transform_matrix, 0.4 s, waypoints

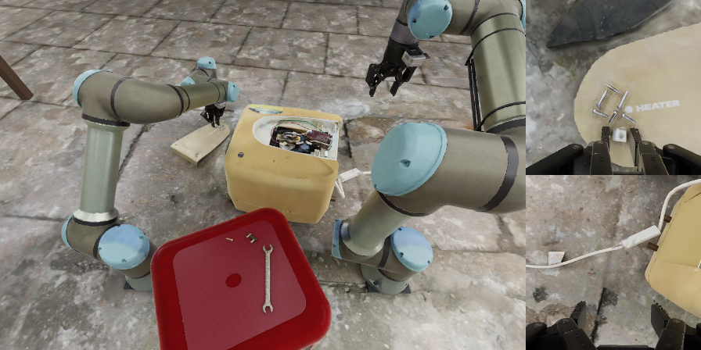R 451 -377 399, -1 0 -100, -17 99 0, 70. L 715 261 40, -6 3 -100, -71 70 7, 23. Camera -271 1 888, 61 1 -79, 1 -100 -1
right matrix: -0.986 -0.167 -0.007 0.451 -0.167 0.986 0.002 -0.377 0.007 0.003 -1.000 0.399; gripper: 0.070
left matrix: -0.701 -0.711 -0.064 0.715 -0.713 0.700 0.031 0.261 0.023 0.068 -0.997 0.040; gripper: 0.023

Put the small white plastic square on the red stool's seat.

right matrix: -0.986 -0.167 -0.005 0.451 -0.167 0.986 0.002 -0.377 0.004 0.003 -1.000 0.399
left matrix: -0.694 -0.716 -0.075 0.713 -0.719 0.694 0.030 0.262 0.031 0.075 -0.997 0.044; gripper: 0.000
